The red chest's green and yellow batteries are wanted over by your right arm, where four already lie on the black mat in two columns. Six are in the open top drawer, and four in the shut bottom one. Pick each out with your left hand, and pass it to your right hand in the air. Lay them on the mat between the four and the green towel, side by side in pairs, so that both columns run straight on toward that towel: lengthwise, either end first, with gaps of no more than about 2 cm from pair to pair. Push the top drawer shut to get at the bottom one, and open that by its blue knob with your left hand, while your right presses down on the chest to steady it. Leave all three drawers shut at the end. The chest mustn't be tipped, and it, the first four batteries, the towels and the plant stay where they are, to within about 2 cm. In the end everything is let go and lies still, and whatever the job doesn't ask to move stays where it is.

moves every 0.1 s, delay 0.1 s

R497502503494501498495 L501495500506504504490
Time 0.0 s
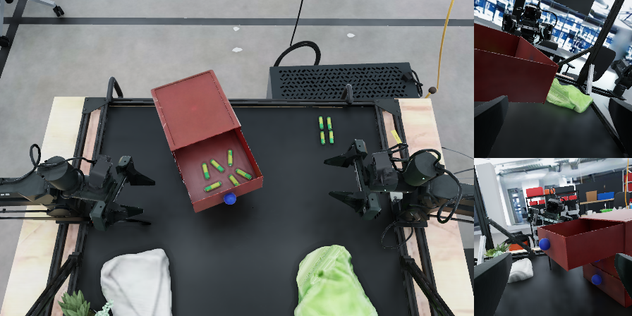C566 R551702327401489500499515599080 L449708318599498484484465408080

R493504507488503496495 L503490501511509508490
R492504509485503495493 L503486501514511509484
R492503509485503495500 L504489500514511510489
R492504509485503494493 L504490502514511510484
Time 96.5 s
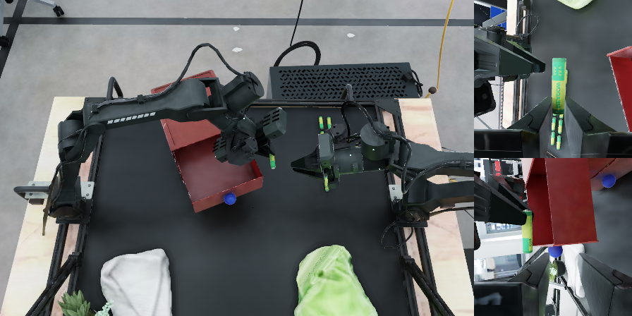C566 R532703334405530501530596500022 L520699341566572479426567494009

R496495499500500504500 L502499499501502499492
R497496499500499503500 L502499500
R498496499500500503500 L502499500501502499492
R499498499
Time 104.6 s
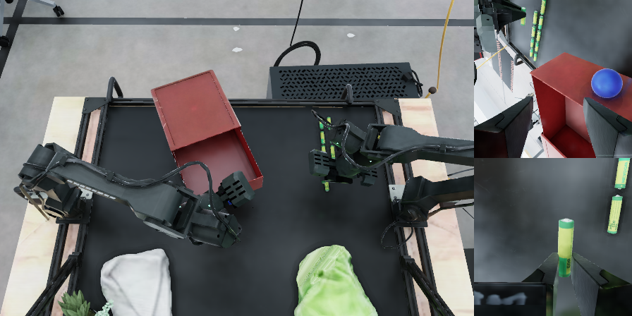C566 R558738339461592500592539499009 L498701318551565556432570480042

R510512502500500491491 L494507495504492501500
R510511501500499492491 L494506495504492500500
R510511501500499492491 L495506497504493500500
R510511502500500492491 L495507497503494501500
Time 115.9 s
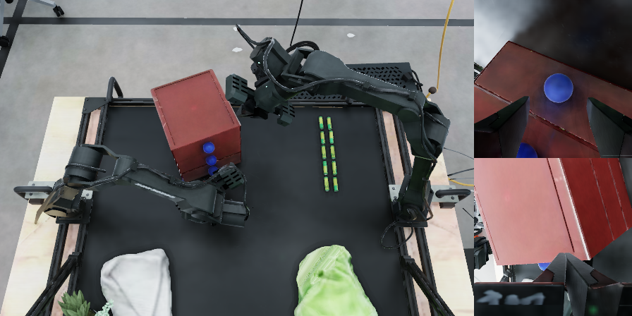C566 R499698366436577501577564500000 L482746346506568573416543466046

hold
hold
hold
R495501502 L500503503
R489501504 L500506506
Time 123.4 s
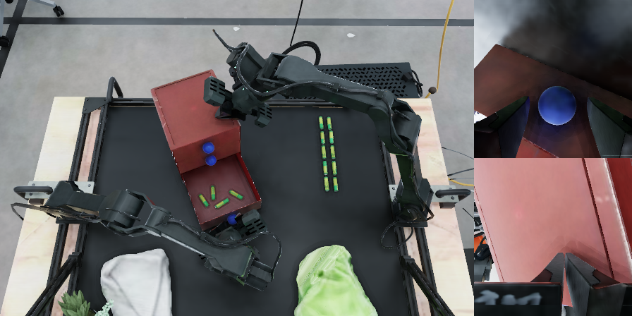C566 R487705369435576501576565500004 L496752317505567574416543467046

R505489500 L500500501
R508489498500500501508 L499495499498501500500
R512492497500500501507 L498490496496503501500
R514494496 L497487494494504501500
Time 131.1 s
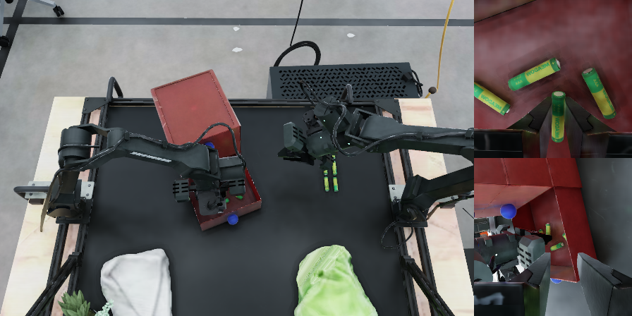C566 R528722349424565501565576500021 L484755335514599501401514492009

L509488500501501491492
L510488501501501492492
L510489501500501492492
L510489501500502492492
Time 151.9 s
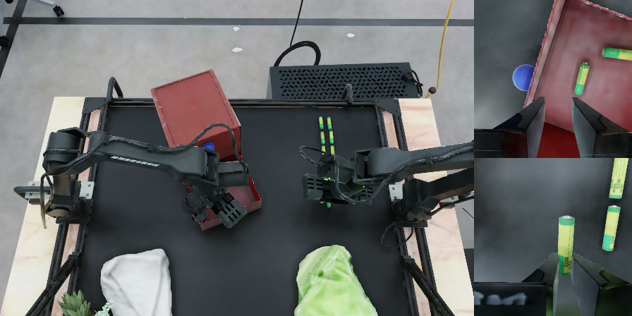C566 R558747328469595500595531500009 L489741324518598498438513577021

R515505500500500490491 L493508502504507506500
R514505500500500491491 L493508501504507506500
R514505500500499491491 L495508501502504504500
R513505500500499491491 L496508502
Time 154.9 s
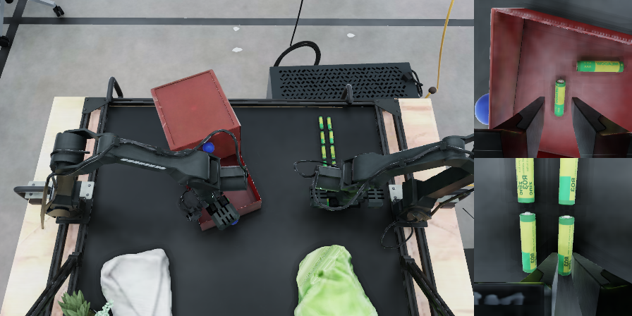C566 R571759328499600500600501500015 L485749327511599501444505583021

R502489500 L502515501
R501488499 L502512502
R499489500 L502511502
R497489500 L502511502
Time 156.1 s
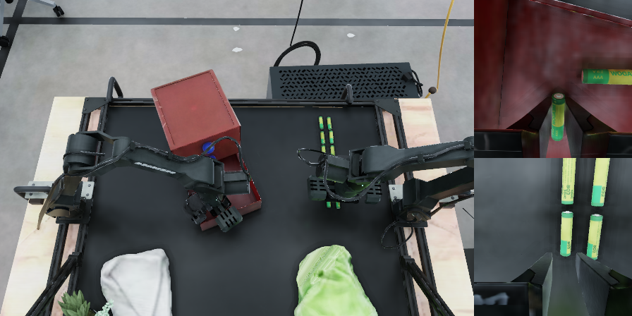C566 R564750330482598500598518499018 L486758328510599501443505582009

R489495501500499508500 L500500500500500500492
R488495502500500508500 L500494499499498498492
R488495502500500508500 L500488496498497497492
R488495502500500508500 L500485495498496497492
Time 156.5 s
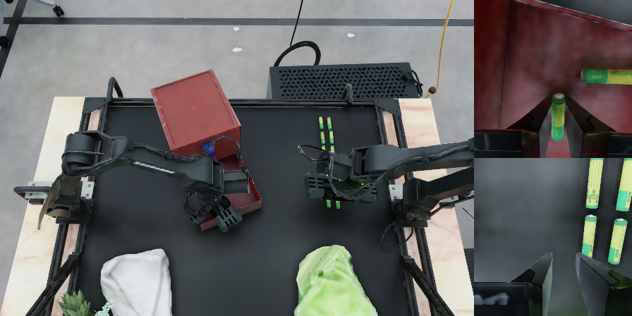C566 R560749331473596501596527500018 L486757328512599501443506582009

R489495501500500508500 L500486496499496497492
R489496501500500508500 L501487497498496497492
R488496502500500509500 L502486497498496496492
R488495502500500509500 L503486497498496496492
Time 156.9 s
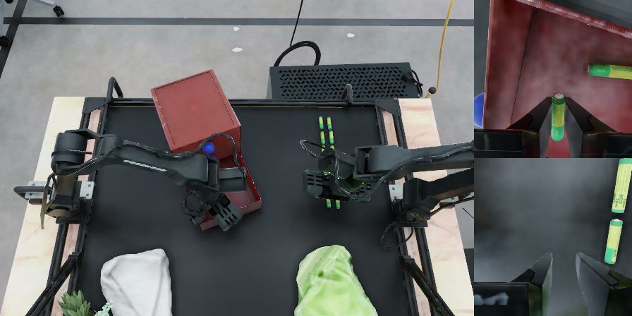C566 R555747331462593501593538500018 L487752327516599499439511578009

R489495502500500508500 L502486497498496497492
R489495501500500507500 L505486498497494495492
R488495501500500508500 L507486499496492493492
R488495502500500508500 L508487499496492492492
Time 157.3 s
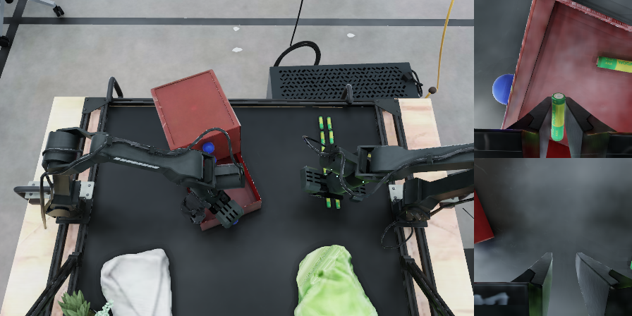C566 R550745332452588501588548500018 L488746325522597497434517573009

R489496501500499508500 L509488500495490491492
R489496501500499508500 L510489501494488490492
R488495502500500508500 L511491502494487489492
R488494502500500508500 L512491502494488489492
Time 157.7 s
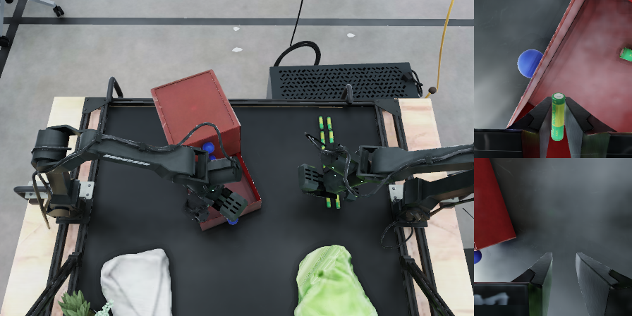C566 R546744333443582501582557500018 L492742325535593495427531561009

R489495502500500508500 L513491503494488490492
R489496501500500508500 L513491504494488490492
R489496502500500508500 L512492505494488490492
R488495502500500508500 L512492504495489490492
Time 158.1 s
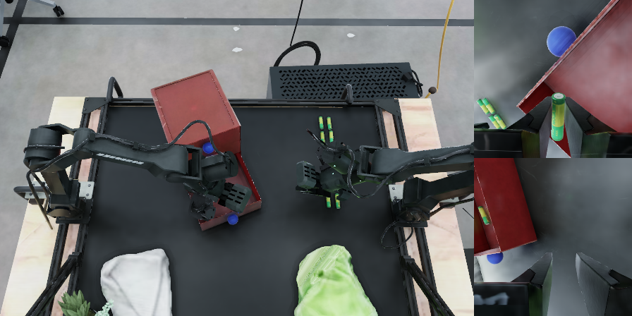C566 R541742334434575502575566501018 L497739326549587495423546545009

R488495501499500508500 L512493505495489490492
R489496501499500508500 L512493506495489490492
R489496502500500508500 L512493506495490491492
R487495502500500509500 L513492507495490491492
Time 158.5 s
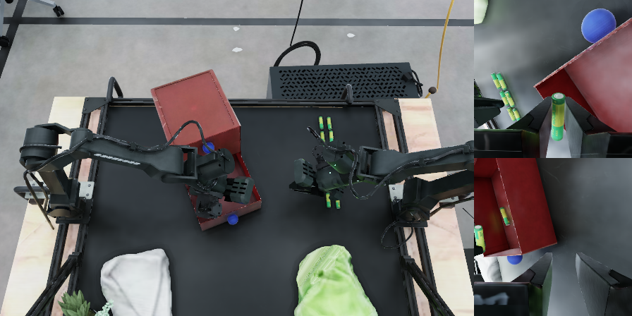C566 R536740335426567501567574500018 L502736328561579497425559530009

R489496502500500508500 L510494505496492493492
R489495501500499508500 L507496505497494495492
R487494502500500509500 L505497503498495496492
R486494502500500510500 L505498503498495497492
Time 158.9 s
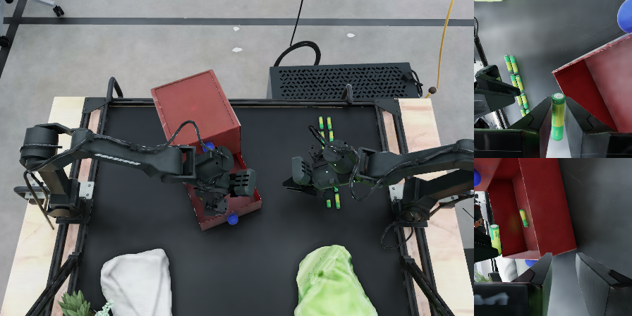C566 R531738335418558501558582500018 L506734330568573500428567519009

R491497502500500507500 L504499502498497498492
R492496501500500506504 L503498502498498498492
R491496501500500506500 L504497502499497497492
R489494502500500508500 L504498502499497497492
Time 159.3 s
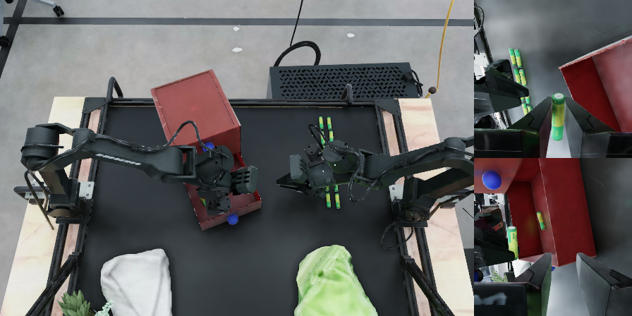C566 R527736336413549502549587500020 L508733331571571501430570514009

R491495501500500507500 L503498502499497497492
R494497500500500505500 L502500502
R495497500500500504500 L502500502499498499492
R494496501500500504500 L502499502499498498492
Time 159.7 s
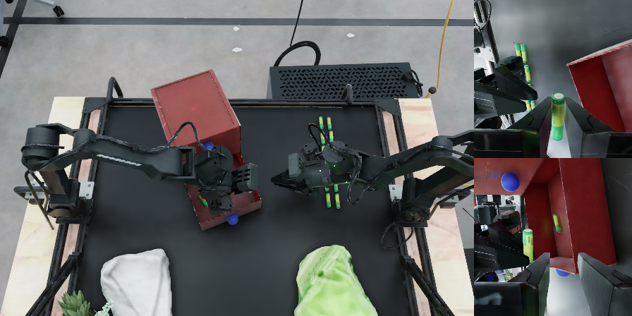C566 R523735337409541502541591501022 L509733331573568503432572511009

R494495501500500504500 L503498501498498498492
R494495501500500504500 L502498502499498498492
R495496501500499504500 L502498501499498498492
R495496501500500504500 L502499502
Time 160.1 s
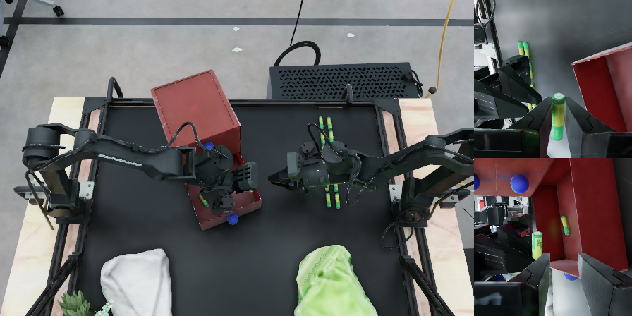C566 R521733337407536502536593501022 L510732332575566504434574508009

R496497500500500503500 L502499501499498499492
R496497500499500503500 L502499501
R496497500499500503500 L502499501500498499492
R496496500500500504500 L502499502499498499492
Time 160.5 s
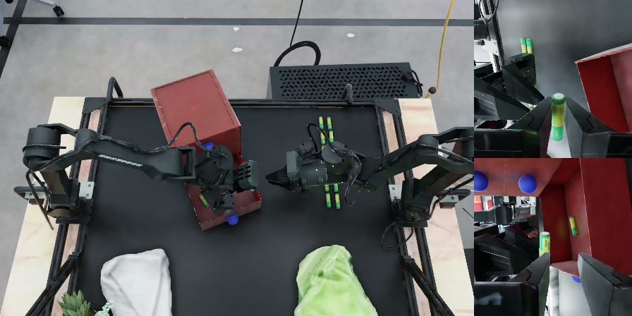C566 R519732338405532502532595501022 L510732332575566505434575506009

R496497501500500503500 L502498502499498498492
R496496500500499503500
R496497501500500503500 L501499501500498499492
R496496501500500503500 L501500501499498499492
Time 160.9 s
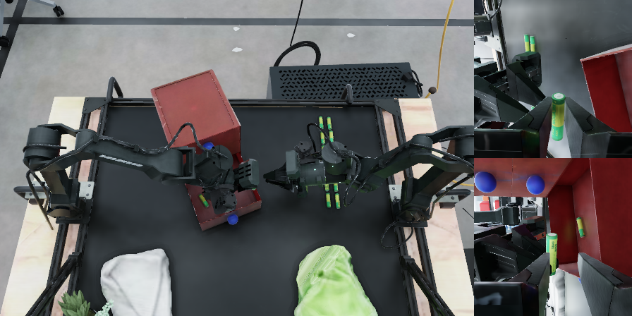C566 R518731338404528502528596501022 L511731333576564506436576504009

R496497500500500503500 L502500501
R497497500 L501499502
R498499501 L501499501
hold
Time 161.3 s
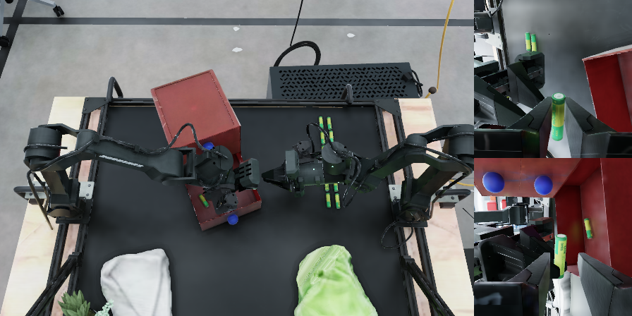C566 R516730338403525502525597501022 L512731333577564507436577502009

hold
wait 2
R495500499
R488501500499501501500
R485502500
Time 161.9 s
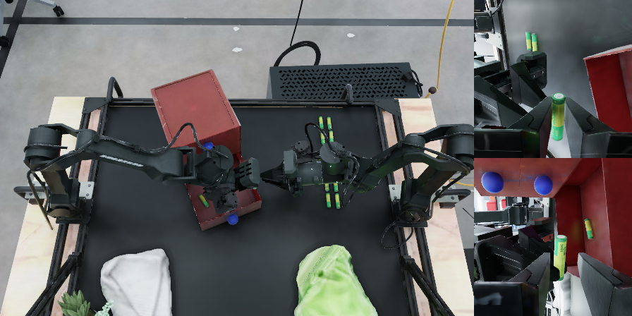C566 R514730338403525502525597500022 L512731333577564507436577502009

R491501501
R495501500
R495502500
R495501501
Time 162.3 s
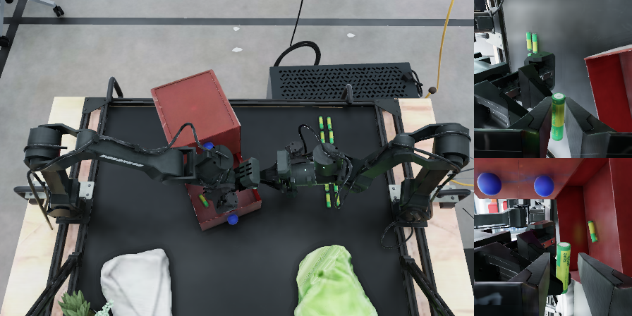C566 R511731338403524502524597499022 L512731333577564507436577502009

R497501500
R498500500500501500478
R499500500500500500478
R500500500500500500489
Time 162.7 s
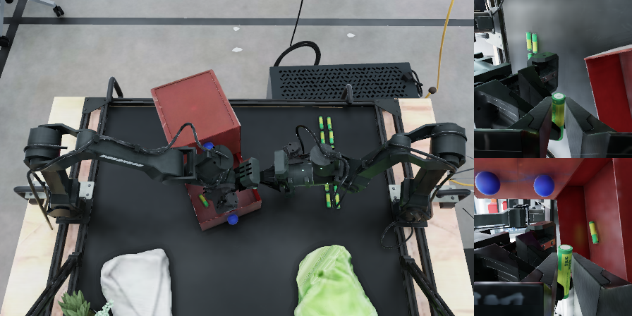C566 R510731338403524502524597499010 L512731333577564507436577502009

R500501500500500500491
R500500500500500500491
R501500500500500500491
L500500499500499499514
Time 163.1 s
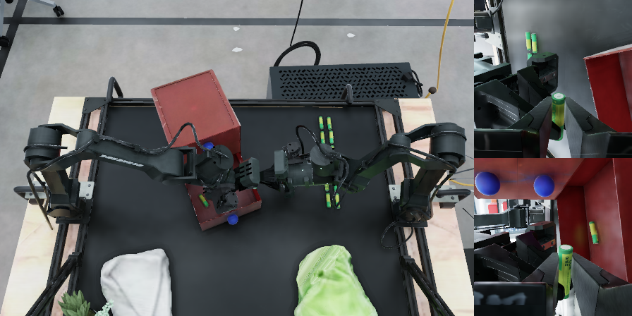C566 R510731338403524502524597499009 L512731333577564507436577502009

L500500500500499499513
L497499500500500500510
R502500500 L496497501
R507502498500500496491 L494499500499499502500
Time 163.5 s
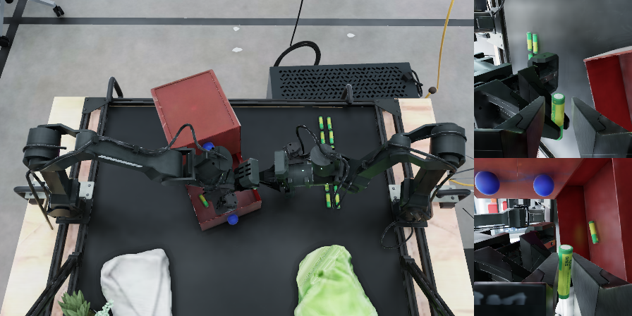C566 R510731338403524502524597499009 L511731333577563507437577501021

R512505497500500492491 L492500499498497504500
R514507496500500490491 L491502499498497506500
R513507496500500490491 L491501500498497505500
R513506495500500490491 L492502500498497506500
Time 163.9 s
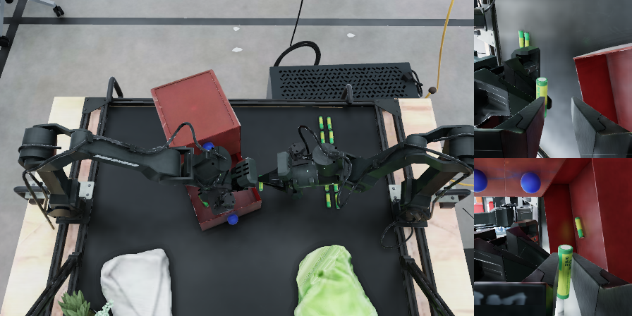C566 R514732337406534502534594499009 L508731333573568508432573498021

R513506496500500490491 L492505499498496507500
R514507496500499490491 L492505499497496507500
R513506496500499491491 L492505500497496506500
R513505496500500491491 L492505499498496507500
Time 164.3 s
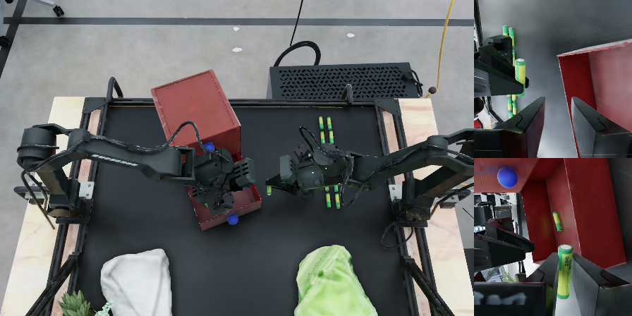C566 R521735335412548502548588499009 L504733332565575509425566491021

R513505496500500491491 L492505499498496507500
R513506495500500490491 L492506499497496507500
R513505496500500491491 L492505500497496507500
R513505496500500491491 L492505500497496507500
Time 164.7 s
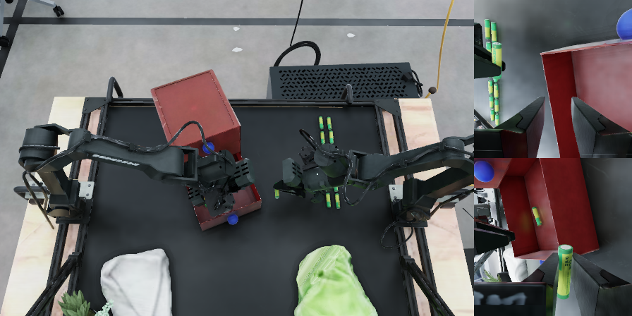C566 R525737333418557501557582499009 L502734332558581510421559486021

R513506496500500491491 L492506499497496507500
R513506496500499490491 L492506499497496507500
R513505496500499490491 L492506499498496508500
R513505496500500491491 L492505499498496507500
